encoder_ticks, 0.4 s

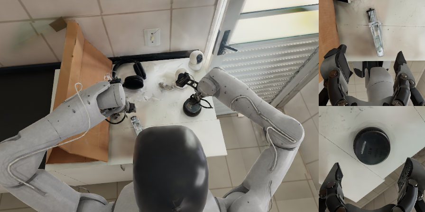R joints 30 -53 -24 -82 16 -4 68, 517 -175 114, 18 18 -97, 71 -70 0, 101. L joints 112 57 -133 -106 -72 46 -46, 415 152 226, 23 -7 -97, 11 -99 10, 77. Camera 3 6 1107, 44 0 -90, -4 -100 -2
2390,1448,1770,1113,2232,2005,2825,101,3327,2692,533,837,1230,2571,1521,77

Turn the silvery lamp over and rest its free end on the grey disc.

2407,1441,1744,1113,2248,2001,2812,101,3390,2786,564,879,1104,2573,1577,76
